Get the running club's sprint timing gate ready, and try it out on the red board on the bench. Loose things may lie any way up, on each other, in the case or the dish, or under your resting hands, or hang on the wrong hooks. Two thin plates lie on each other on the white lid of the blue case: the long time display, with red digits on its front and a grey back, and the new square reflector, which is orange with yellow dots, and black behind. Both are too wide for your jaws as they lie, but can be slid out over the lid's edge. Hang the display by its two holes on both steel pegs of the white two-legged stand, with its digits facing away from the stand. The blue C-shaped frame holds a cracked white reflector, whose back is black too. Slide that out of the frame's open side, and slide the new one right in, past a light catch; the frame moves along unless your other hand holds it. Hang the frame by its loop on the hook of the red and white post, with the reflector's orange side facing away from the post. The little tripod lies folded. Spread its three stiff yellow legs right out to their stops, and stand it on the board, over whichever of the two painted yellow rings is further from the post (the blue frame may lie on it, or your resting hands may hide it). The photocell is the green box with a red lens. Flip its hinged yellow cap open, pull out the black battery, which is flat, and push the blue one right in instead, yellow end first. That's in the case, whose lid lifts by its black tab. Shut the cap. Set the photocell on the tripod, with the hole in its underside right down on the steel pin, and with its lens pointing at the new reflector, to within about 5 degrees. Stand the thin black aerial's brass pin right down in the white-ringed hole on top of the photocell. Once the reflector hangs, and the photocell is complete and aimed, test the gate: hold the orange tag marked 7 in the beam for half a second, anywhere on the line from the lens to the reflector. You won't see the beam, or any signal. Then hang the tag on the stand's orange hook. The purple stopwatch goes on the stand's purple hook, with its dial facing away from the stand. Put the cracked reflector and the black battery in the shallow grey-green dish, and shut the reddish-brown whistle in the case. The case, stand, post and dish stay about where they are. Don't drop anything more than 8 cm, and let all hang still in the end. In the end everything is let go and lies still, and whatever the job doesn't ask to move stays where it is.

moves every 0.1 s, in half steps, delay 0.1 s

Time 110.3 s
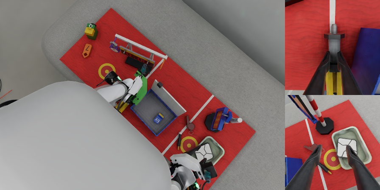C581 R547668233568559543542517411040e492653178 L494692285522596520574497433014e441655262

L492502500
L492500500
L492500500
L492500500
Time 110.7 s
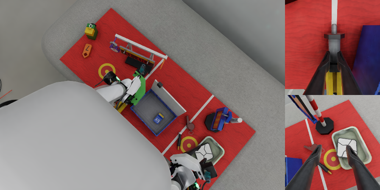C581 R547668233568559543542517411040e492653178 L493692284522596520574497433013e440656261

L492500500
L492502500e497502489
L492502500e497502489
L494500497
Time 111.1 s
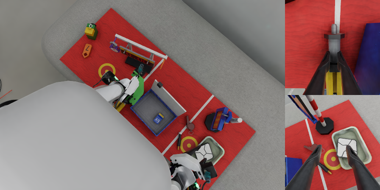C581 R547668233568559543542517411040e492653178 L492692285522596520574497433013e439656260

hold
hold
hold
L497500500500500500516
L499500501500500500516
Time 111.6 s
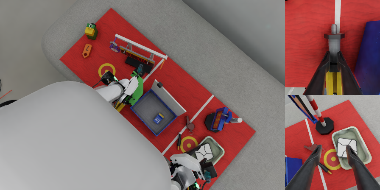C581 R547668233568559543542517411040e492653178 L491692284521596519574497433015e439656260

L500500500500500500512
hold
hold
hold
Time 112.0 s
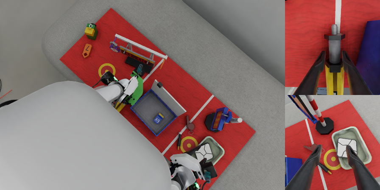C581 R547668233568559543542517411040e492653178 L491692284521596519574497433028e439656260

hold
L500504500500500503500
L500506500
L501506499499498501500
L503506500
L503504500500498503500
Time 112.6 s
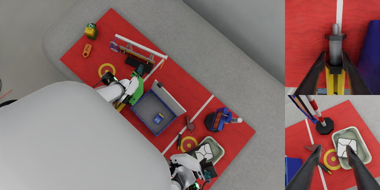C581 R547668233568559543542517411040e492653178 L491693284519596519575498433028e439656260

hold
L501502499
L501506499
L503506500499500501500
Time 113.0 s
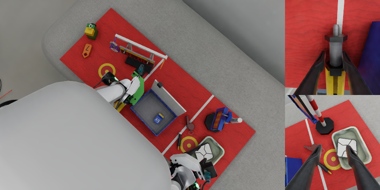C581 R547668233568559543542517411040e492653178 L491694285518596519575499434028e440656260

L503506500500498503500
L501504499
L503502497
hold
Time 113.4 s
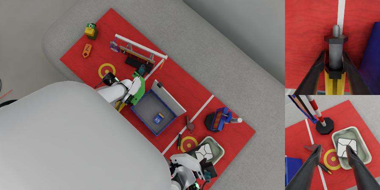C581 R547668233568559543542517411040e492653178 L491695285516597519576500435028e441656260

hold
hold
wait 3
L500500500499500501473
L500500500499500501473
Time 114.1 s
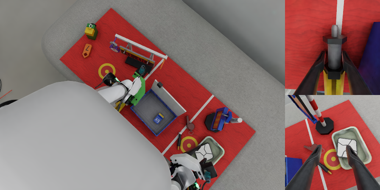C581 R547668233568559543542517411040e492653178 L491695284516597519576500435022e441656260

L500500500499500501485
L499500499500500500485
L499500499500500500485
hold
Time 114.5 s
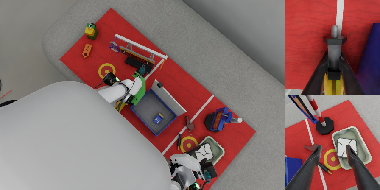C581 R547668233568559543542517411040e492653178 L492695285516597519576500435017e441656260

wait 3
L493488501
L487474504
L469462511
Re487502510 L452452520
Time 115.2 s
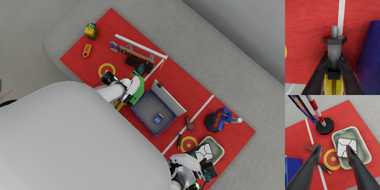C581 R547668233568559543542517411040e492653178 L490691285516597519576500435017e439655262

Re487502510 L460464514500500494490
L469474514504502493490
L492482491500498469490
L504486482500498452490e458510429
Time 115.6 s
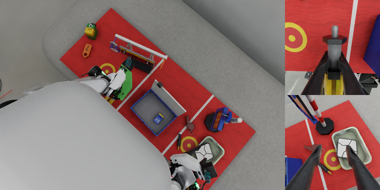C581 R547668233569559543542517411040e491653179 L483684287525595519576494435017e428652268

R489496500504498496500 L509482469495498443490e462510411
R476492498506494492500 L514474460492496438490
R446484500513486482496 L529456458486496438490
R422474498520480475500 L541442454481498440490
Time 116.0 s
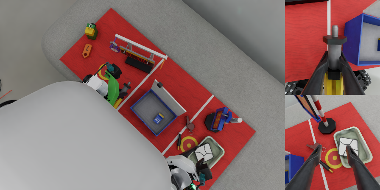C581 R543666233570552548547517413039e487651176 L487678280563576517566459437017e421653254

R409476500524472470492 L561430456478498446490
R407476502527464465494 L574424458475496452490
R415484508527462465492e499462450 L586424465478496457490
R428488512527464462494 L591430472479496465490
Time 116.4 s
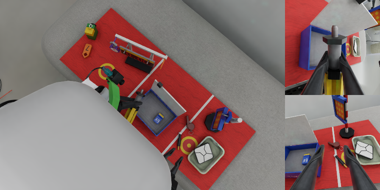C581 R527660233568526568566519427032e478642166 L498665272585551508547430446017e425654246

R440492519524462459495 L584446482485496470490
R450496524524462459500 L572458488490496476490e551504520
R464496527521468459500 L550472493493498484490e530504530
R474498525516472462500 L528486497497500491490
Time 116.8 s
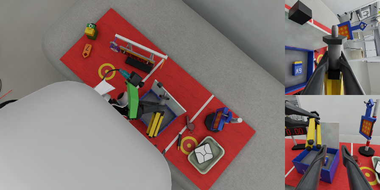C581 R513658237549492587587507452025e483642162 L516653267595532507532415458017e439656245

R484496518510480473500 L513494499
R491498511506488483500 L504496499
R496500507503494492500 Le494502520
Le494502520
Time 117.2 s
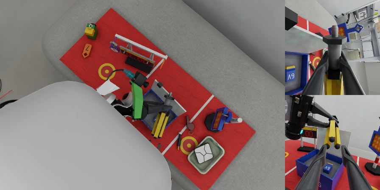C581 R510657241532476592593491465025e488645165 L519651267596529506529413459017e442656247

hold
hold
hold
R503496514
R507492530
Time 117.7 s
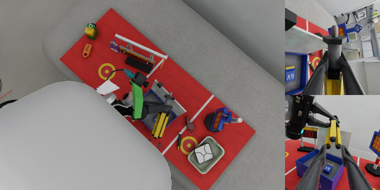C581 R510657242531475592593490466025e488646166 L519651267596529506528413459017e441656249

R508488534
R507488533501500499500
R504492518501500499475
R501496504501500499475
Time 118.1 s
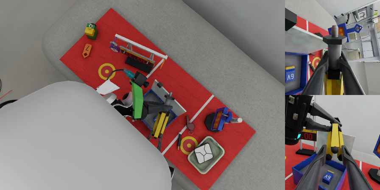C581 R511656248531475592593490466018e489649169 L519651267596529506529413459017e441656249

R500500500500500500489
R500500500500500500490
R500500500500500500490
R500500500500500500490
R499488499
R496474496
R494462497
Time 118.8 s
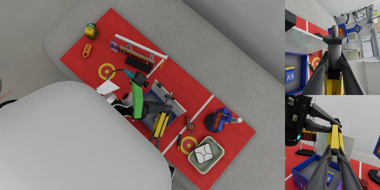C581 R511654248531476592593490466011e489649169 L519651267596528506528413459017e441656249

R494456500
R496454504
R497456508
R500460514
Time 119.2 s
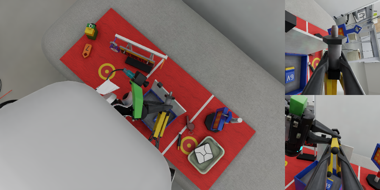C581 R510646248531477592593490466011e488647168 L519651267596528507528413459017e441656249

R501462516
R503470514 L500502497
R501476513 L501502496
R501484507 L501502496
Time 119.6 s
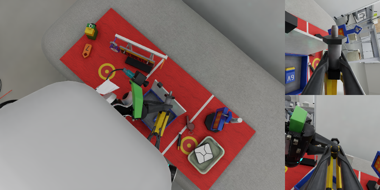C581 R511641251531476592593490466011e488649170 L519651267596528507528413459017e441656249

R500492503 L499502496
R499494501503500500514 L499502496
R499494501503500500512 L500502494
R500496500501500499508 L501502496
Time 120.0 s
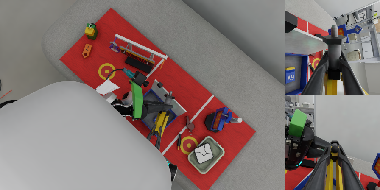C581 R511639252531476592593490466017e488649171 L519651267596528507528413459017e441656249

hold
hold
hold
R499508490
R496516482
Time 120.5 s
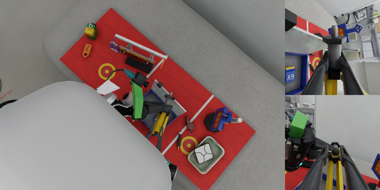C581 R510639252530475592593489466021e488649170 L520651267596529507529414459017e441656249

R497526480494508489500
R500530483489512474500
R501538484482518462500
R503542486478524449500
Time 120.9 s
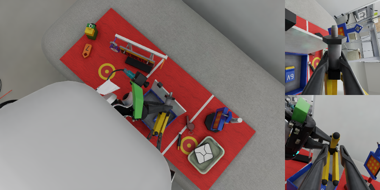C581 R510644248533475591588474461021e487647168 L520651267596529506529413459017e441656249

R504542487476524448500
R504542487476526448500
R504544484478526446500
R504544484476524448500
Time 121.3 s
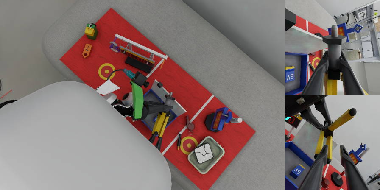C581 R511653245539475589560434455021e485647168 L520651267596529506529413459017e441656249

R504534490480520457500
R504526493485518467500e477502520
R510512507492510480500e486506523
R513502521496504493500
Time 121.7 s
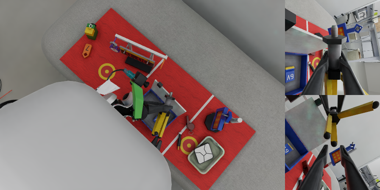C581 R512660244543475586531414459021e482647171 L520651267596529506529413459017e441656249

R514494526
R514494523
R508496511503502500479
R503498503501502501479
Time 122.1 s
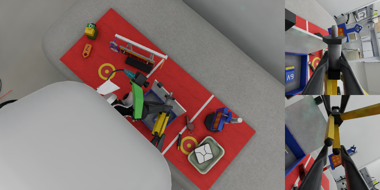C581 R514659248544474586529413460016e482649175 L520651267596529506529413459017e441656249

R500500500500500500490
R500500500500500500490
R500500500500500500490
R513506499
R524510499
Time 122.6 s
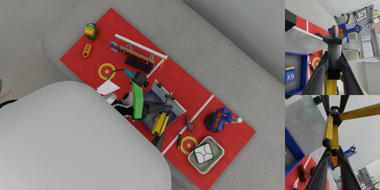C581 R515659248543474586529413459011e482650175 L520651267596529507529414459017e441656249

R537512500
R541512504
R525506503
R507502501
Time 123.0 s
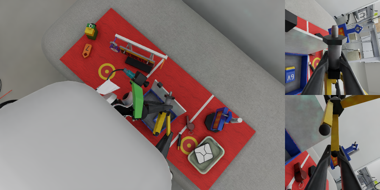C581 R521661249543474586529413459011e487651176 L520651267596529507529414459017e441656249

hold
hold
R518504507
R534506511
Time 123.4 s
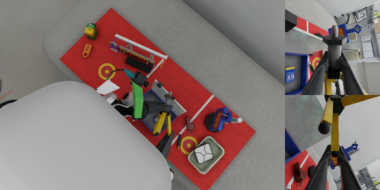C581 R522661249544474586529413459011e488652177 L520651267596529507529414459017e441656249

R535504516
R530502519
R523500517
R517498514
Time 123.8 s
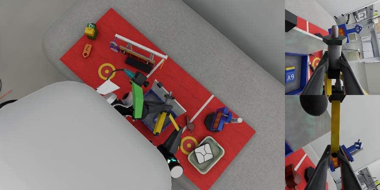C581 R528662252544474586529413459011e492654180 L520651267596529507529414459017e441656249

R508498509
hold
R500500500500500500514
R500500500500500500512
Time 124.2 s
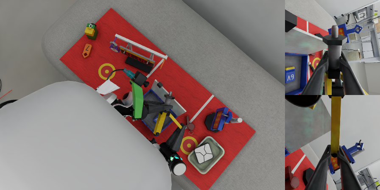C581 R530662254544474586529413459012e493654182 L520651267596528507529413459017e441656249

R500500500500500500509
hold
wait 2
R489500491
R479502482
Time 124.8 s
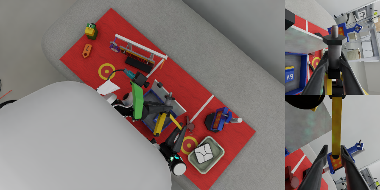C581 R530661253544474586529413459021e493654181 L520651266596528506528413459017e441656249

R472504480494504489500
R470502484492508474500
R463500486487512459500
R458502486480514446500
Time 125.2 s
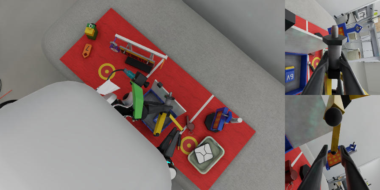C581 R524662250543471586513408463021e488653179 L520651267596529506528413459017e441656249

R459502484479516442500
R459502484481518443500e476488490
R456502484481518443500e496490479
R453500484479514442500
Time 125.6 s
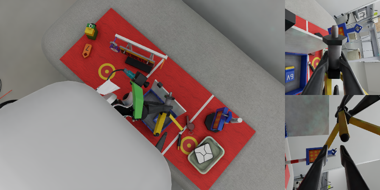C581 R516662247541466585472407477021e482651178 L520651267596529506528413459017e441656249

R463502488483512455500
R476500493489510466500
R490496507492506480500e514502492
R503492520496504493500e528510494
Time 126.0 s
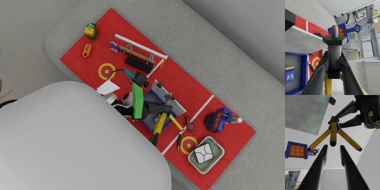C581 R509661246536463586438422493021e479649177 L520651267596529506528413459017e441656249

R506486523
R508488523
R506494514500500500478
R501498504500500500478e516504496
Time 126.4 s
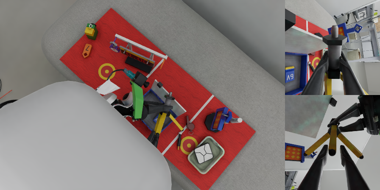C581 R510660250536464586436424494016e482650177 L520651267596528506528413459017e441656249

R499498501501500499490e514502494
R499498501501498499490
R500498500501498501490
R490504507
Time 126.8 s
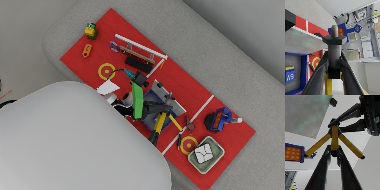C581 R510659250536463586435424494011e484651177 L520651267596528506528413459017e441656249

R483510514
R476516524
R473518530e520512520
R474514534e528514523
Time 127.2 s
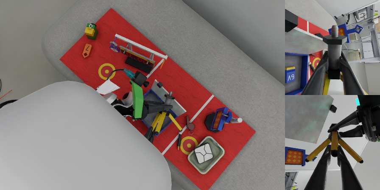C581 R507662253536463586436423494011e484652180 L520651267596529507529414459017e441656249

R479512535
R484508535
R489504534
R493502530e524508524
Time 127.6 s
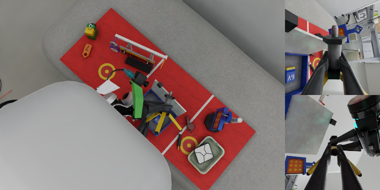C581 R503664259535463586436423494011e487654185 L520651267596529507529414459017e441656249

R496500524e530508519
R496498513
R499498504
R499498501500500500514
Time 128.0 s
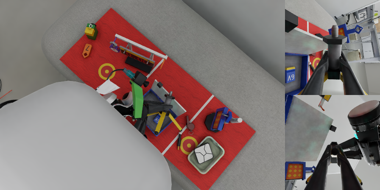C581 R502665264535463586436423494011e490655189 L520651267596529507529414459017e441656249

R499498501500500500512
R499498501500500500508
hold
hold
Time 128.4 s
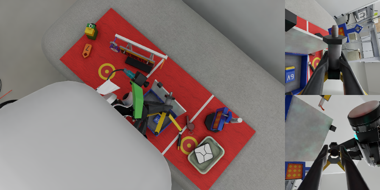C581 R502664264536463586436424494021e490655189 L520651267596529506529413459017e441656249

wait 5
R501502484
R503502472
R521500453499498510500
R540498441500496520500e543492438
R553500431496488530500e558480423 L486500503508496500490e480502514
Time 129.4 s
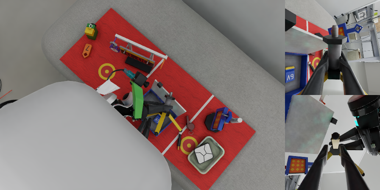C581 R505664257537465586441420493021e492654182 L520651267596529506529413459017e440656250

R560498427490480535500 L472500506517490503490e467502513
R550500431480480542500 L441504517532480507490
R538504442471478548500 L416502524545470509490
R526508455467482552500 L405510535552466510490
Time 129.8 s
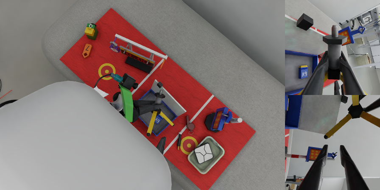C581 R516664243532486594469405497021e504647166 L511651269593528522536423447017e432656250

R519508462467486552500 L402516543555466510490e413470463
R514506466471496556500 L404526553558464510490e424466460
R513508468474504556500 L408534560555462510490
R513506470484512558500 L416542566555464510490
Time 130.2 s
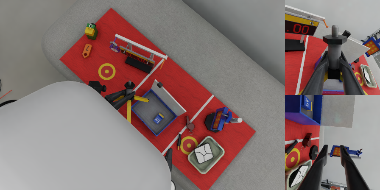C581 R520666235525520595512402518021e514636157 L491654279581516556556452432017e416651245

R516504470490520558500 L420548570557462509490
R517504472497522554500 L430554575554460509490
R516502473501524550500 L440556573551460509490
R511502480501520533500 L457548562544466507490
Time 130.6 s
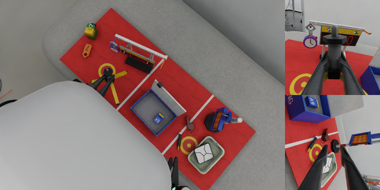C581 R523667229526536590554418518021e516630154 L475665294561492579577484439017e414649245

R509502489501512518500 L470542552535470504490
R506500494501506510500 L481526535523480503490
L491514523513488501490
L494506511508494500490
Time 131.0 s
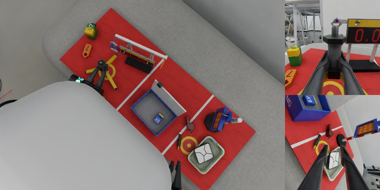C581 R525667227528539588566426512021e517628152 L469673304547477585588499452017e422654248

L499500504
hold
hold
hold
